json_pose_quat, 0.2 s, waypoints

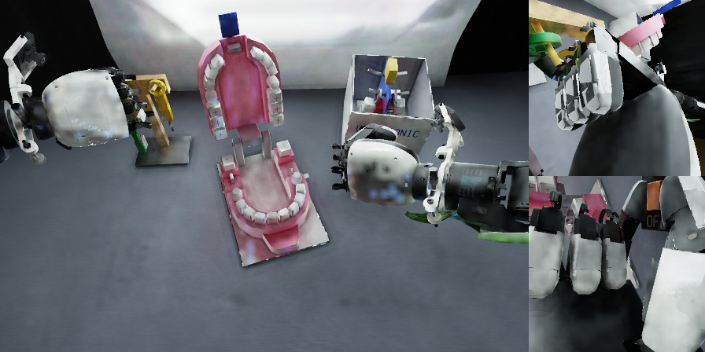R 526 -128 48, 50 -10 -86, -20 -98 0, 11, tips 39 90 67, 40 54 73, 25 72 4, 39 72 -9, 54 69 -26. L 588 288 120, 41 -7 -91, 9 -99 12, 21, tips 32 -92 68, 31 -47 68, 17 -69 6, 32 -69 -7, 46 -70 -20. Camera 180 42 485, 59 3 -81, -1 -100 -5
{"right": {"position": [0.526, -0.128, 0.048], "rotation": [0.024, 0.960, -0.095, 0.261], "gripper": 0.011, "thumb": [0.039, 0.090, 0.067], "index": [0.040, 0.054, 0.073], "middle": [0.025, 0.072, 0.004], "ring": [0.039, 0.072, -0.009], "little": [0.054, 0.069, -0.026]}, "left": {"position": [0.588, 0.288, 0.120], "rotation": [0.049, 0.976, 0.058, 0.205], "gripper": 0.021, "thumb": [0.032, -0.092, 0.068], "index": [0.031, -0.047, 0.068], "middle": [0.017, -0.069, 0.006], "ring": [0.032, -0.069, -0.007], "little": [0.046, -0.070, -0.020]}}

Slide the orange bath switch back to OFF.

{"right": {"position": [0.526, -0.123, 0.047], "rotation": [0.026, 0.961, -0.096, 0.259], "gripper": 0.030}, "left": {"position": [0.587, 0.288, 0.120], "rotation": [0.051, 0.976, 0.057, 0.205], "gripper": 0.025, "thumb": [0.032, -0.091, 0.067], "index": [0.031, -0.048, 0.068]}}
